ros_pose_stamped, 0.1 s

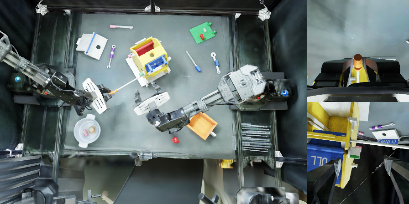R -25 25 153, 78 29 -56, -45 88 -17, 62. L -49 175 117, 27 -40 -87, 84 54 1, 14. Camera -267 -11 1064, 19 0 -98, 2 -100 1
right_pose: {position: {x: -0.0247, y: 0.0250, z: 0.1533}, orientation: {x: -0.247, y: 0.847, z: 0.036, w: 0.468}}
right_gripper: {position: 0.0623}
left_pose: {position: {x: -0.0490, y: 0.1746, z: 0.1171}, orientation: {x: 0.464, y: 0.850, z: -0.115, w: 0.223}}
left_gripper: {position: 0.0138}

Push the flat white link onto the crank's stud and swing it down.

right_pose: {position: {x: -0.0247, y: 0.0251, z: 0.1533}, orientation: {x: -0.247, y: 0.847, z: 0.037, w: 0.468}}
right_gripper: {position: 0.0622}
left_pose: {position: {x: -0.0472, y: 0.1676, z: 0.1180}, orientation: {x: 0.467, y: 0.848, z: -0.116, w: 0.223}}
left_gripper: {position: 0.0000}
